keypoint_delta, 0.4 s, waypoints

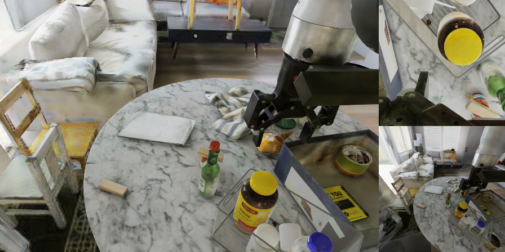R 184 297 337, 0 100 -1, -99 0 -14, 88. Camera 569, 4 62 78, 100 -6 0

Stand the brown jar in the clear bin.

done
